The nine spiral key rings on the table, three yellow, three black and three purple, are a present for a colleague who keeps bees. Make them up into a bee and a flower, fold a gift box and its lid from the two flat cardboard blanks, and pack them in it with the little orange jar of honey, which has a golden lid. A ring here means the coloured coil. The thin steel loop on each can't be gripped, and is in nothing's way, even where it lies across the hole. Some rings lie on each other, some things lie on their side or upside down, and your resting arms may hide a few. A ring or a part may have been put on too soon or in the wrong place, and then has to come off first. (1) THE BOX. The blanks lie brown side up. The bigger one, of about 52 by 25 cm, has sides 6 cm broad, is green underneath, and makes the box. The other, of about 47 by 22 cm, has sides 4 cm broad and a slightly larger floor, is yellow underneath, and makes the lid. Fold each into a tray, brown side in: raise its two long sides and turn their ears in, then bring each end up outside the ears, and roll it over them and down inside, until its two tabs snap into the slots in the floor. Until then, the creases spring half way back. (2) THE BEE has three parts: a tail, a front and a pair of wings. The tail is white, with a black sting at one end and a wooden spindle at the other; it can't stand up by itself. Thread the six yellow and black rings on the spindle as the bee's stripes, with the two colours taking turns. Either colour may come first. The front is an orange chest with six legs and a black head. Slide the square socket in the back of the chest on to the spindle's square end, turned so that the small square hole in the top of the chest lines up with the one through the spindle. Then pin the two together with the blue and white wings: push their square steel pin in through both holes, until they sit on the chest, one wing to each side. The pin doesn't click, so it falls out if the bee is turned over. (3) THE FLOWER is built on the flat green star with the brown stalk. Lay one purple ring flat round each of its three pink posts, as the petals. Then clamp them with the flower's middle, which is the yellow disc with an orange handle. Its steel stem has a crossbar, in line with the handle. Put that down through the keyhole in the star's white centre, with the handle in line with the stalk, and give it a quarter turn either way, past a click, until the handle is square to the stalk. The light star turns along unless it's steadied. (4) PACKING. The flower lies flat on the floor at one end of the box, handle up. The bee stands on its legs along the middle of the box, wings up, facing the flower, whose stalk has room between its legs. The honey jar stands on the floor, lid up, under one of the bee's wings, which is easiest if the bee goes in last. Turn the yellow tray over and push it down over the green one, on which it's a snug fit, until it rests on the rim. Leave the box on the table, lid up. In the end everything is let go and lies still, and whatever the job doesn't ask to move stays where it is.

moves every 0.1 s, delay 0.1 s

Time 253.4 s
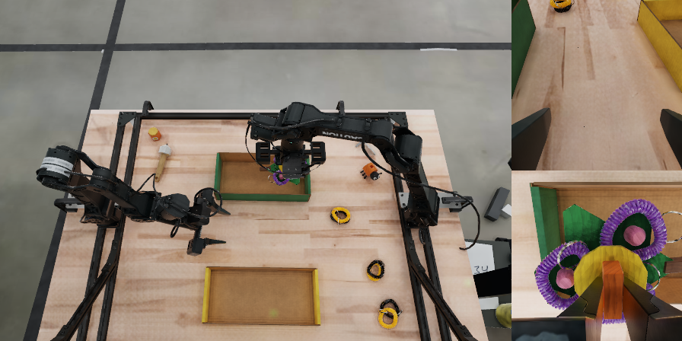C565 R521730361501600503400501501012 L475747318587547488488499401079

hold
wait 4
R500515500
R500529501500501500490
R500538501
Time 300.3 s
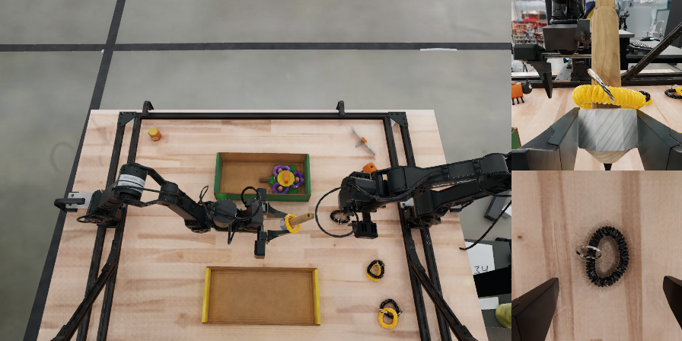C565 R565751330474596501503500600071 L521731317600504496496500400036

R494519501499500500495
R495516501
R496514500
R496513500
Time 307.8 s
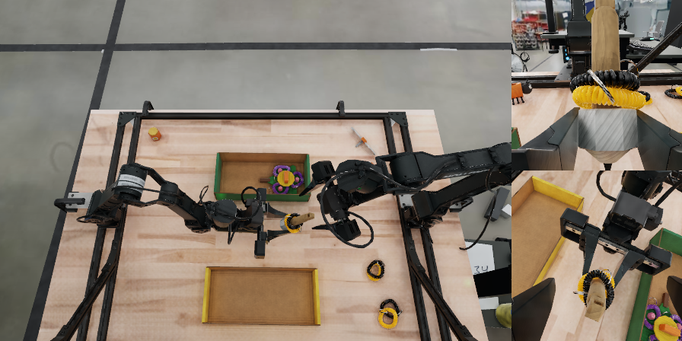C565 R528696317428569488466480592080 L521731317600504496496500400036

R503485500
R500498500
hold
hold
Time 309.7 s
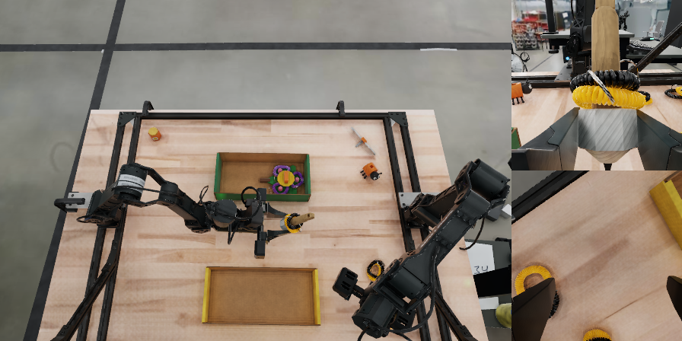C565 R570740261494599487413501549080 L521731317600504496496500400036

R550530489512487491500
R538522494510490494500
R522512497506494497500
R508504499502498499500
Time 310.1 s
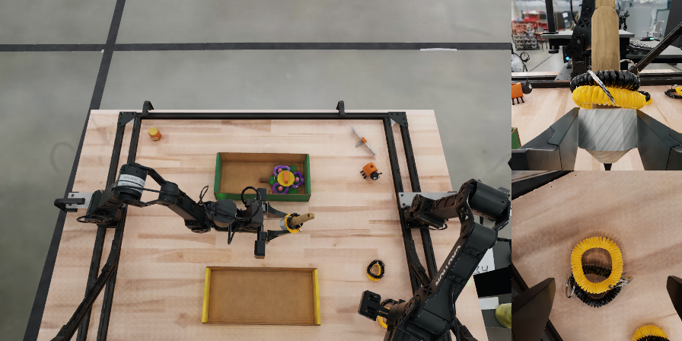C565 R586750258504600501407504536080 L521731317600504496496500400036

hold
hold
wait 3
R501505499500496498500
R500511498500493497500
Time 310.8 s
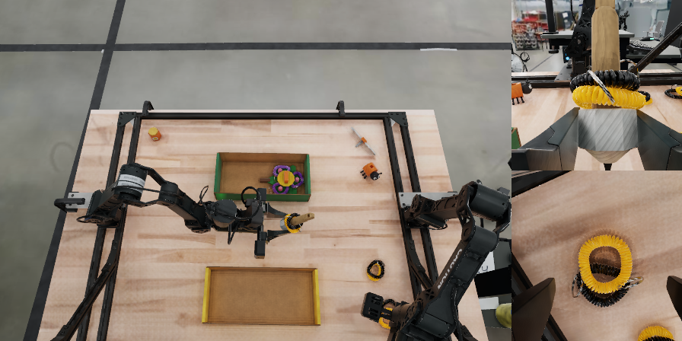C565 R586751258505600501406505534080 L521731317600504496496500400036

R500514497500491497493
R500514497500491497493
R501513498501495498500
R501513499
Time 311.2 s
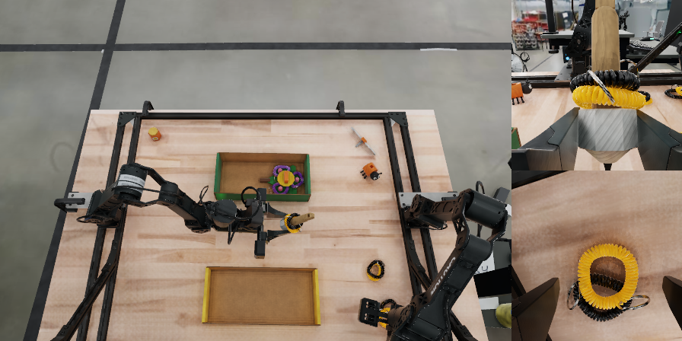C565 R587756258509600502403508524073 L521731317600504496496500400036

R501513500
R501513500
R501508500500500500460
R500502500500500500460
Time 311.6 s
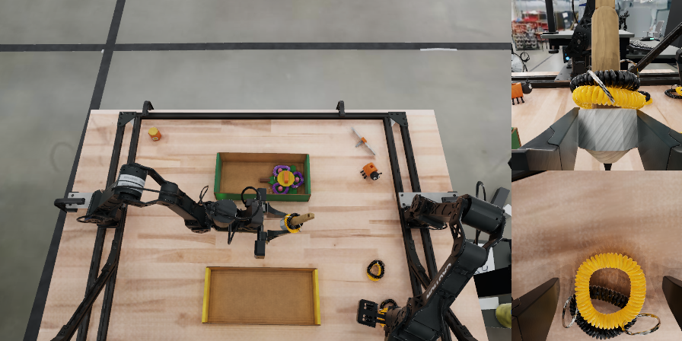C565 R587760257509600502403508525061 L521731317600504496496500400036

R500500500500500500460
R500500500500500500460
R500500500500500500460
R501500500500500500460
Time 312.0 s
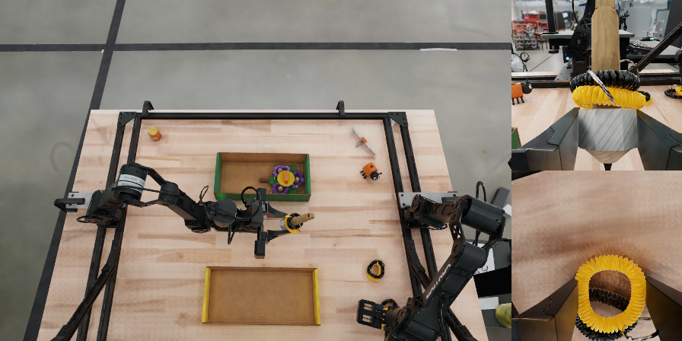C565 R587760258509600502403508525044 L521731317600504496496500400036

R500494500
R500488500
R499482499
R500480500
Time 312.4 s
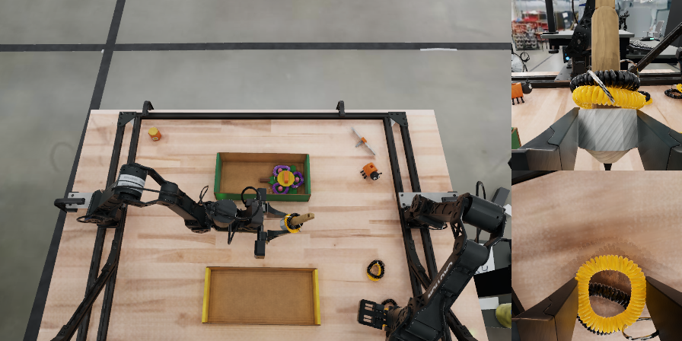C565 R587756257509600502403508525044 L521731317600504496496500400036

R500487500
R500496499
hold
hold
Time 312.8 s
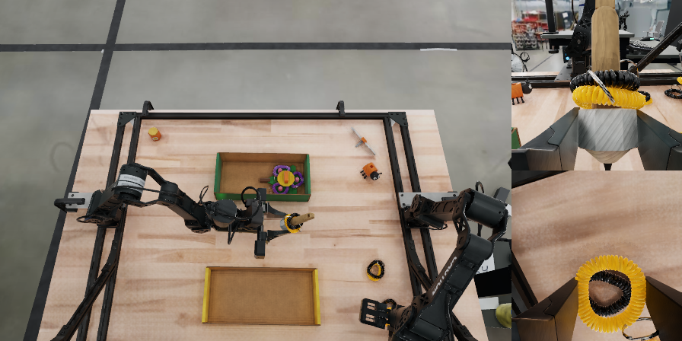C565 R587753258509600502404508525044 L521731317600504496496500400036

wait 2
R495496501499502501490
R479487505495509504490
R459475512491519509490
R443463523489528513490
R432453537487535517490
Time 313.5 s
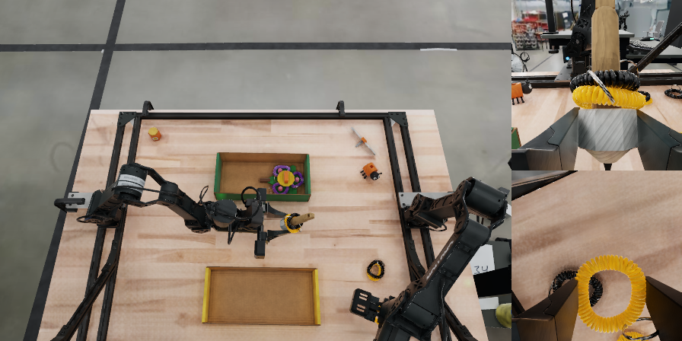C565 R573744262498600491411502546044 L521731317600504496496500400036

R430445552485540520490
R434441567485543522490
R444439577485544523490
R459441582487543523490
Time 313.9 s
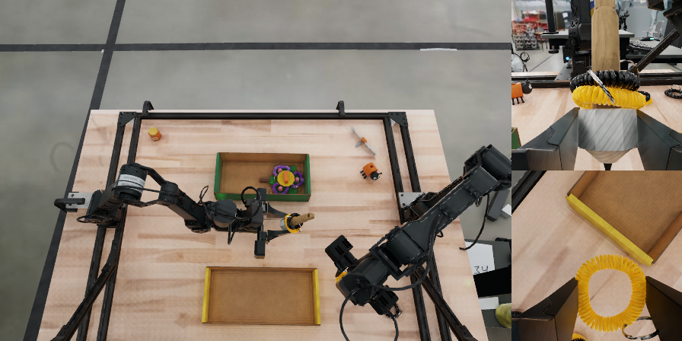C565 R546721285460590483452495587044 L521731317600504496496500400036

R474446581489539522490
R487454571491533519490
R496466555493525515490
R500479534496515509490
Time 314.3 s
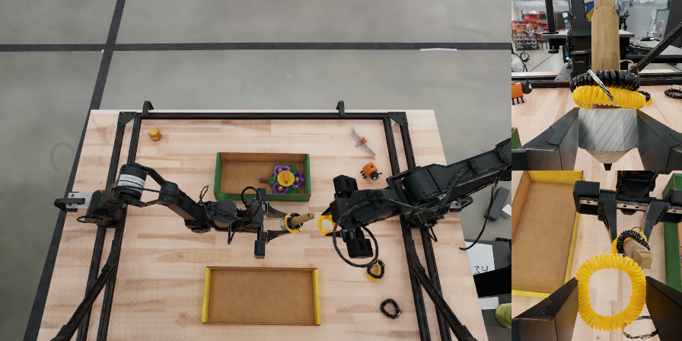C565 R538702313432574498498501600044 L521731317600504496496500400036

R501492514499506503490
R501499503
hold
hold
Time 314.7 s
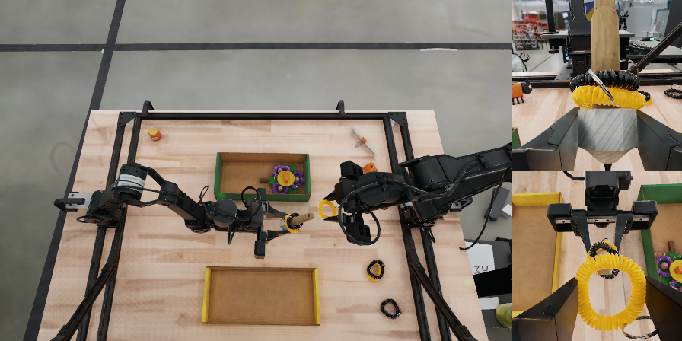C565 R538700317430572501503502600044 L521731317600504496496500400036

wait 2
R494505500
R485515500
R483518500
R490511500
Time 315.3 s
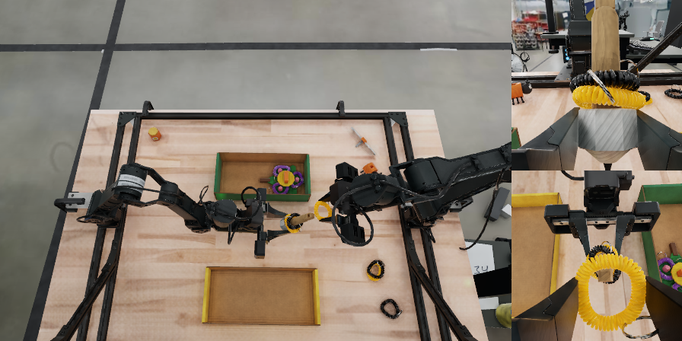C565 R534704317430572501504502600044 L521731317600504496496500400036

R497503500
hold
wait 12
R497505500
R494511500501501500490
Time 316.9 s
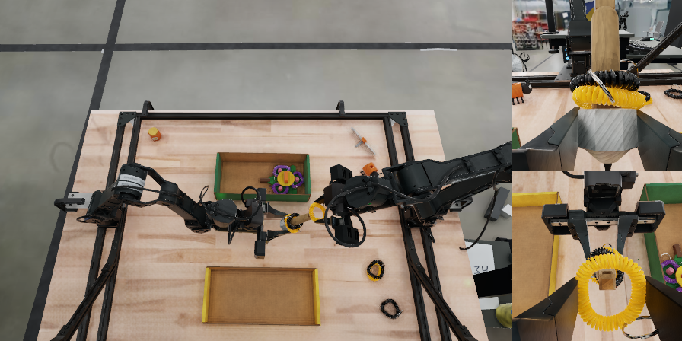C565 R533706317430572501503502600044 L521731317600504496496500400036

R488521500
R483527500
R481530501
R482529502
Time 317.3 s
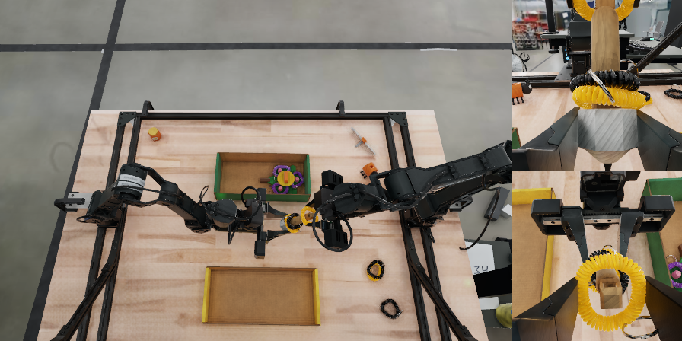C565 R527715317430572502504501600044 L521731317600504496496500400036

R490518501501500500516
R496506500501500500516
R500500499500500500514
hold
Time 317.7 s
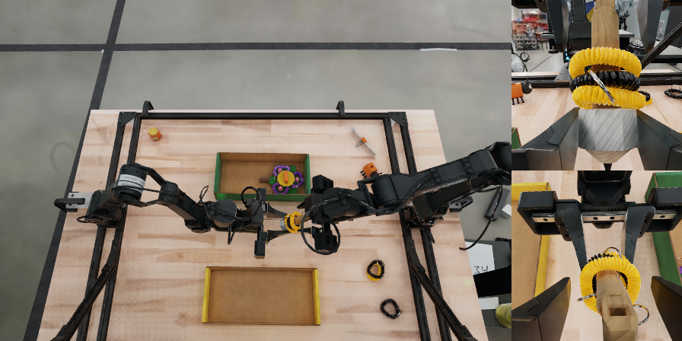C565 R525720317430572502504501600059 L521731317600504496496500400036

hold
hold
hold
R511484499500500500521
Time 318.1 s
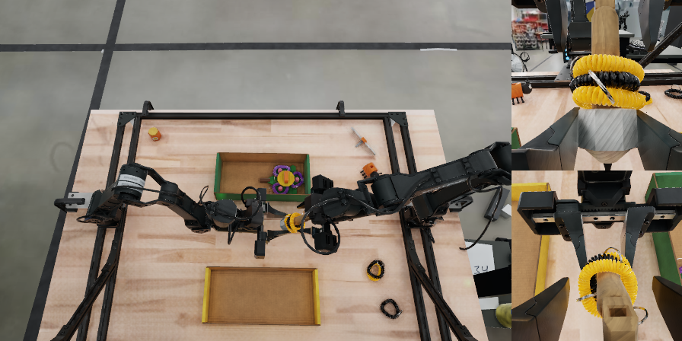C565 R525720317430572502504501600059 L521731317600504496496500400036

R522468499500500500521
R527458499500500500514
R527459499
R516475500
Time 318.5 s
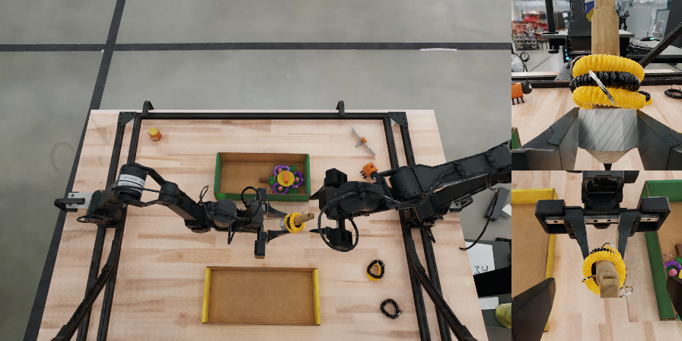C565 R534706317431572502504501600080 L521731317600504496496500400036

R505492500
hold
hold
hold
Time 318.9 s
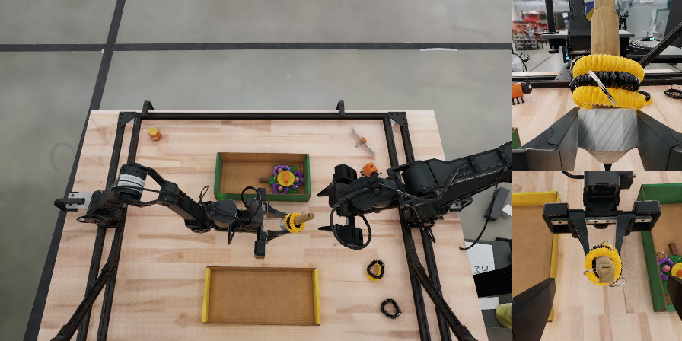C565 R535703317431572502504501600080 L521731317600504496496500400036

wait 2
R503505494500498498500
R513520478500492492500
R529539459500485485500
R546555447501480478500
R563560447503477474500
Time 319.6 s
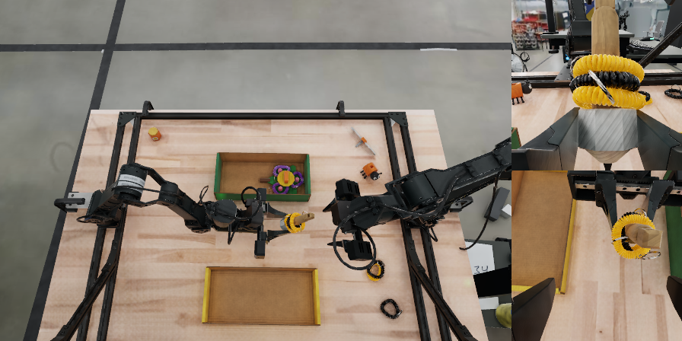C565 R546717303445583492487500599080 L521731317600504496496500400036

R574559456507477472500
R578553470510478473500
R573543484511480477500
R558531496510485483500
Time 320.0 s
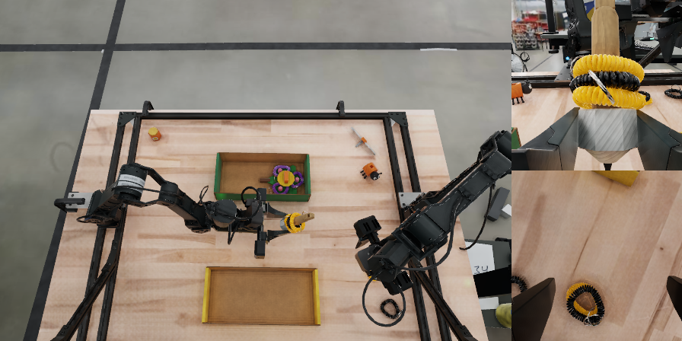C565 R576738290481598492457499590080 L521731317600504496496500400036

R536517501506491490500
R515507502503496495500
R503501500
hold
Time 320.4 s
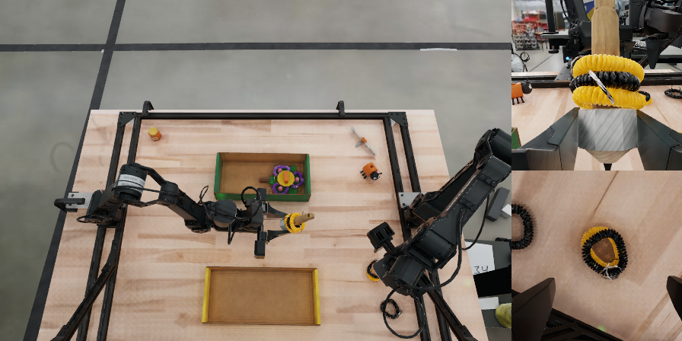C565 R585742291491600497450498587080 L521731317600504496496500400036

hold
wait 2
R498508499500495499500
R497517498500490498500
R498521498500487496494
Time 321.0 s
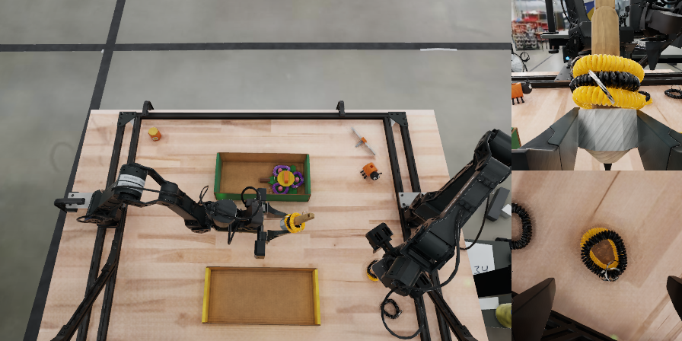C565 R584745291492600497444499583080 L521731317600504496496500400036

R498521498501487496494
R497521498501487496493
R497521499501487496500
R499518500500492497500
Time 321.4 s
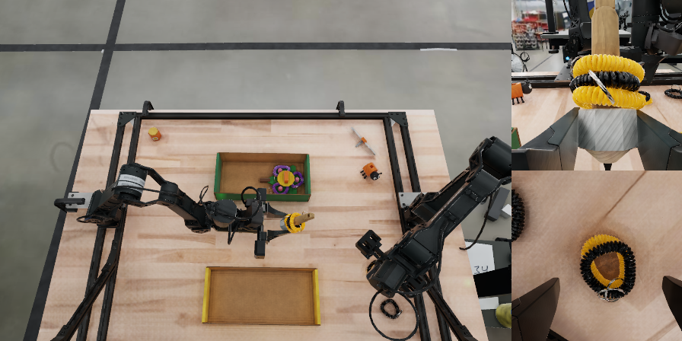C565 R583753290499600497430501572072 L521731317600504496496500400036

R499514499
R500513500
R500513500
R501508500500500500460
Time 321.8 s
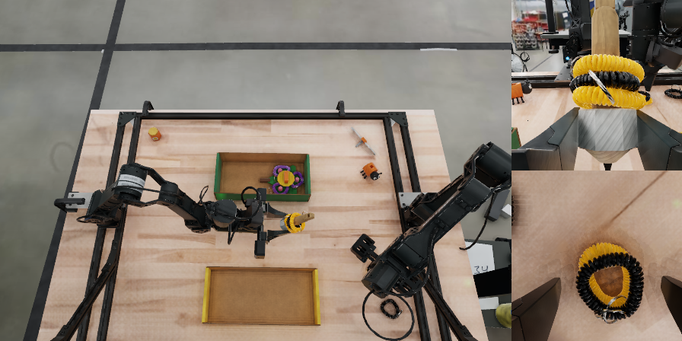C565 R583759290500600497428502570072 L521731317600504496496500400036

R500502500500500500460
R500500500500500500460
R500500500500500500460
R500500500500501500460
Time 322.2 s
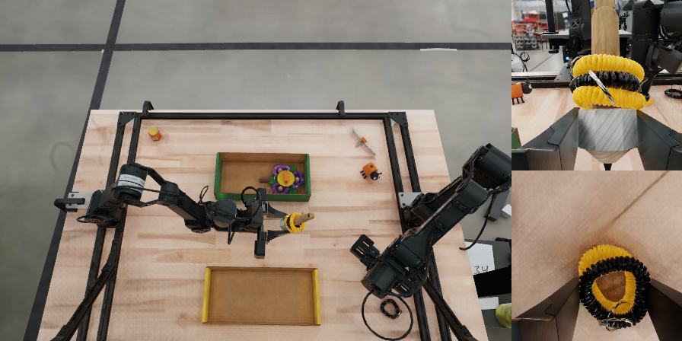C565 R583759290500600496428502570044 L521731317600504496496500400036

R500500500500500500460
R500494500
R500488500
R500482499
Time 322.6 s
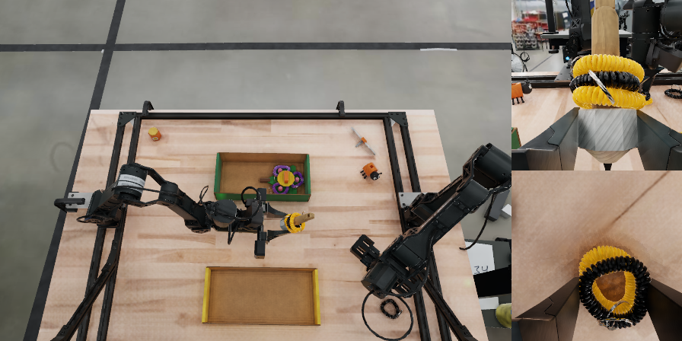C565 R583757290500600496428502570043 L521731317600504496496500400036

R500481500
R499488500
R500496500
hold
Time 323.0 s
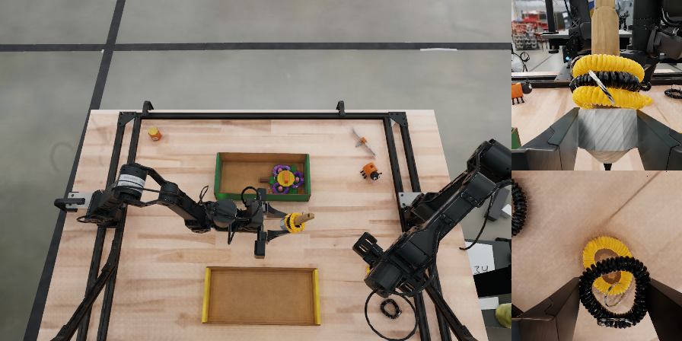C565 R583752290500600497428502570043 L521731317600504496496500400036

hold
R492495500499504503490
R469480499495512509490
R442459503490522517490
R421438516487531525490
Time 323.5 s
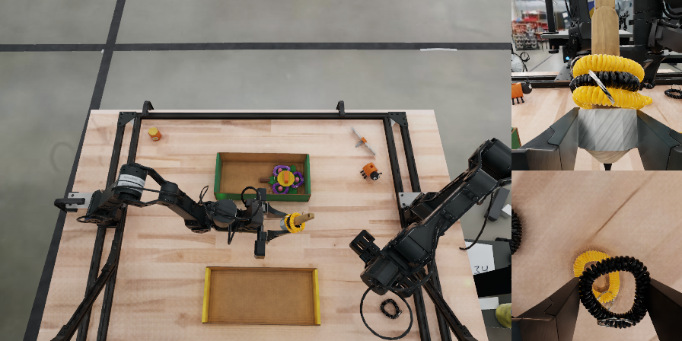C565 R572745289488599490439500579043 L521731317600504496496500400036

R416422534487537529490
R424412551489539530490
R442413561491536528490
R463426557493529524490
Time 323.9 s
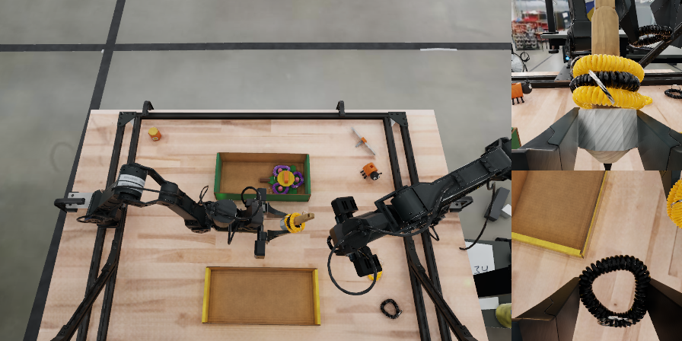C565 R541712307445583493487499599043 L521731317600504496496500400036

R482452539496519515490
R494480516498508506490
R499496503
hold
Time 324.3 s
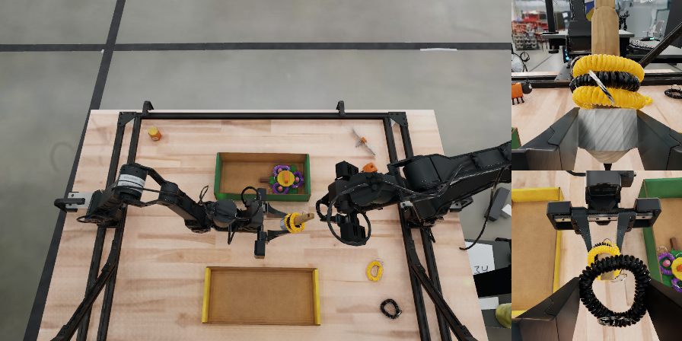C565 R536700316434575500504503600043 L521731317600504496496500400036

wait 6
R492513500
R485526499
R487524499
R488519500
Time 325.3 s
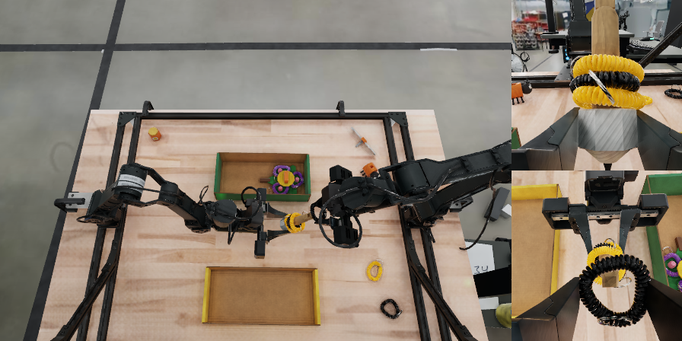C565 R533708316434575500504503600043 L521731317600504496496500400036

R487520501
R484524501
R484524501
R491514500500500499516
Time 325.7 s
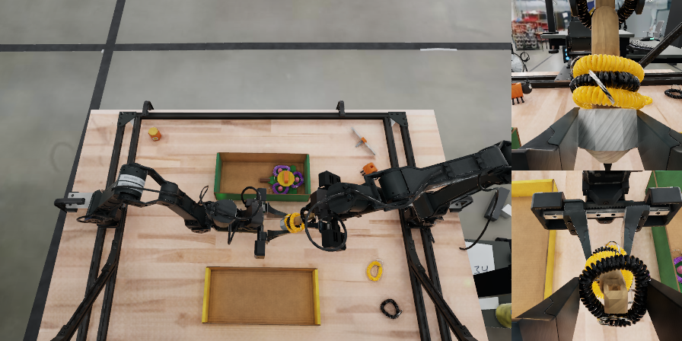C565 R527716316434575500504503600043 L521731317600504496496500400036

R497505500500500499516
R500500500500500500514
hold
hold
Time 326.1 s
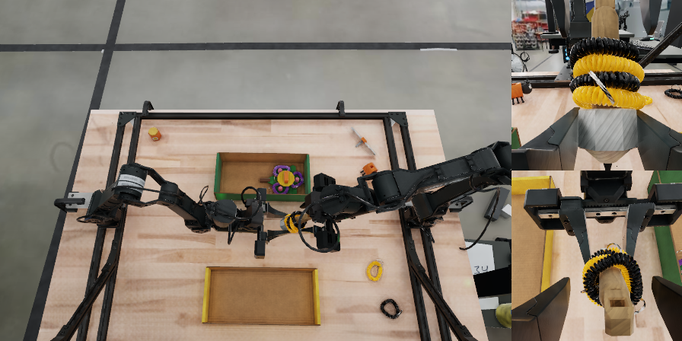C565 R526717316435576500504503600058 L521731317600504496496500400036

hold
hold
R511484500500500500522
R522468499500500500522
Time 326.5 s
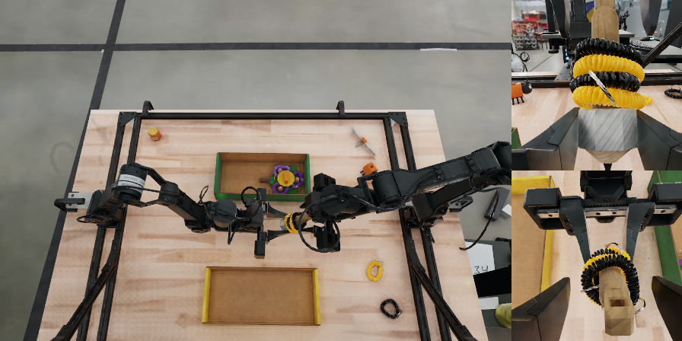C565 R527716316435576500504503600066 L521731317600504496496500400036

R527458498500499500514
R527460499
R516477500
R506493500
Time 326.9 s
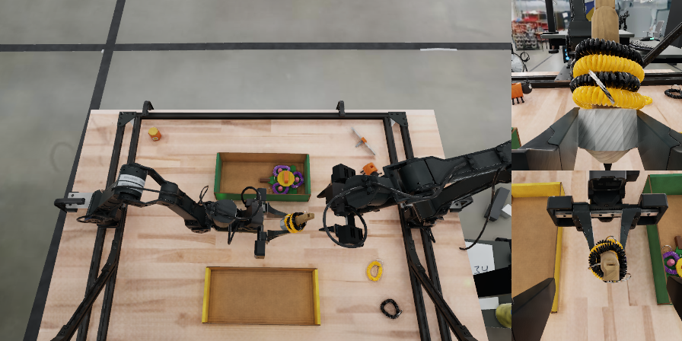C565 R537701316435576499502503600080 L521731317600504496496500400036

hold
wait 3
R502506497501498499500
R507517486503490496500
R516534473507479492500
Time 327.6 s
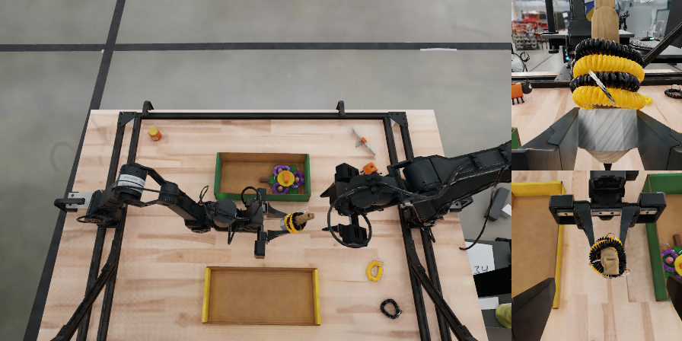C565 R538704314437577498499501600080 L521731317600504496496500400036

R526547464510469489500
R538557459511461487500
R548562459511456486500
R557563464510454486500
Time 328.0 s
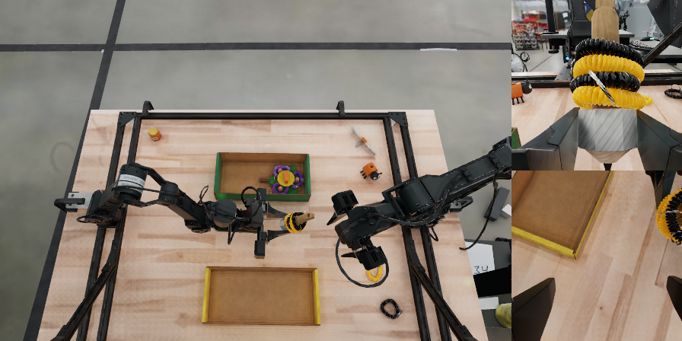C565 R553725299456588483449492586080 L521731317600504496496500400036

R561560472509455487500
R561553481508458488500
R555542489506464490500
R544531495504472493500
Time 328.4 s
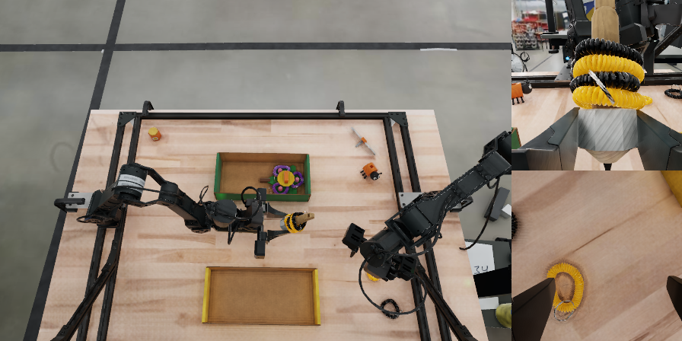C565 R577746291485596475410497542080 L521731317600504496496500400036

R527519499502483496500
R510507500501493498500
hold
hold
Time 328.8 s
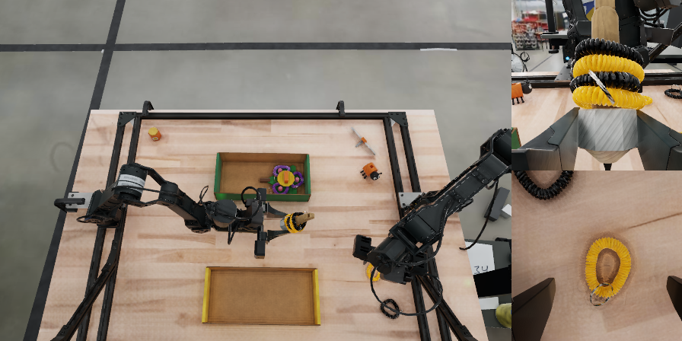C565 R583751291493597476404500529080 L521731317600504496496500400036

hold
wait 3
R500505499499500500494
R499511499499500500494
R499514500500500500490
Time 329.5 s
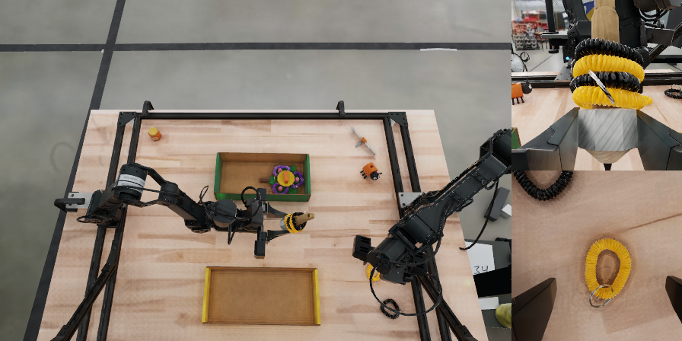C565 R583753291493596475404500529075 L521731317600504496496500400036

R499514500501500500494
R499513498
R500513498
R499512497
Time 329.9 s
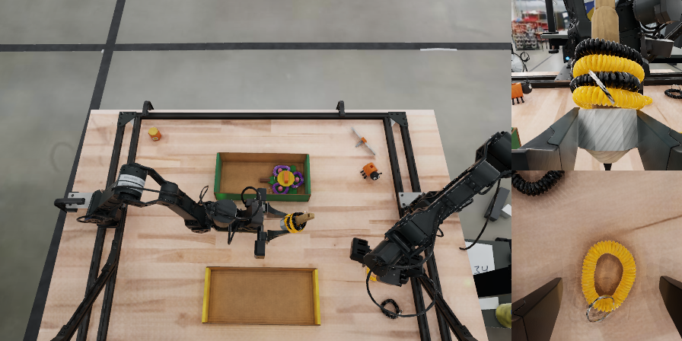C565 R583758290493597475404500528069 L521731317600504496496500400036

R499512497
R499507498500500500460
R500503500500500500460
R501501501500500500460
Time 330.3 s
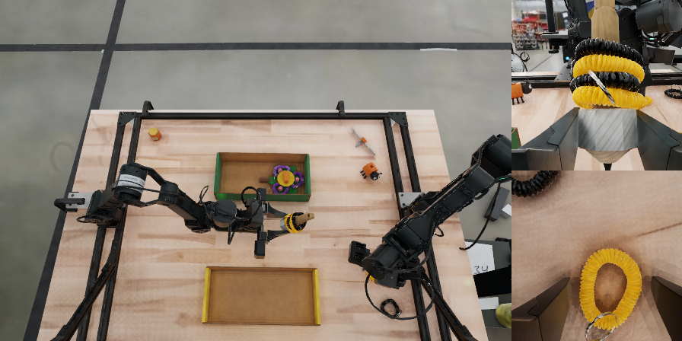C565 R582761289493597475404500528038 L521731317600504496496500400036

R501501501500500500462
R500501501500500500462
R500500501500500500462
R501494501
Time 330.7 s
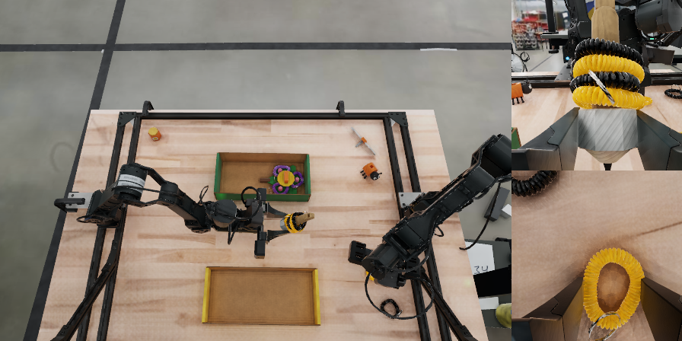C565 R582761289493596475404500528038 L521731317600504496496500400036

R501489501
R499482499
R499480499
R499486499
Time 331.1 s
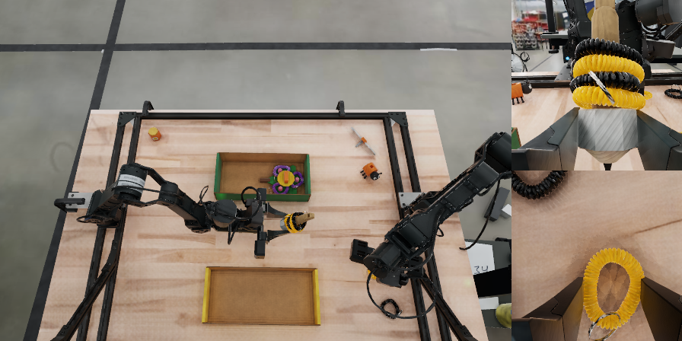C565 R583755289493597475404500528038 L521731317600504496496500400036

R499495500
hold
R498499499
R499499499
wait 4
R491494500499504502490
R469478501498513508490
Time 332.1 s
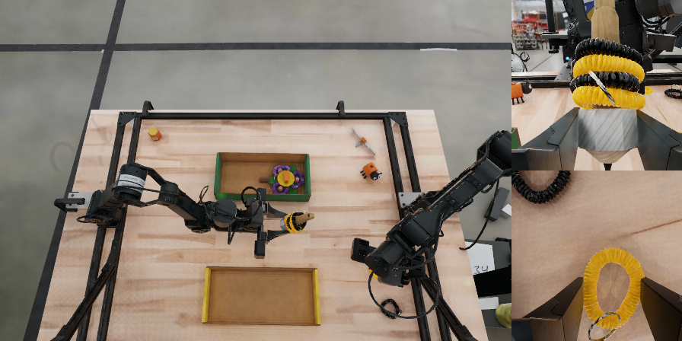C565 R582753289492596475404500529038 L521731317600504496496500400036

R442456507497524515490
R424434520495534521490
R419418536494540525490
R428410551493542526490
